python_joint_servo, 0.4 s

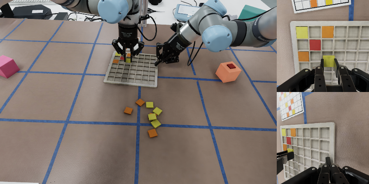R joints 91 -54 102 -143 -57 7, 624 -79 20, 4 54 -84, -6 -84 -54, 0. L joints -106 -129 -84 -56 91 -13, 629 52 33, 0 0 -100, -7 -100 0, 24. Camera 14 7 500, 67 -1 -75, 3 -100 3
right.servo_j([1.588, -0.945, 1.777, -2.492, -0.991, 0.119])
right.gripper.move(0.000)
left.servo_j([-1.859, -2.245, -1.469, -0.982, 1.586, -0.226])
left.gripper.move(0.024)

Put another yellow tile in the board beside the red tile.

left.servo_j([-1.854, -2.260, -1.459, -0.977, 1.586, -0.212])
left.gripper.move(0.000)
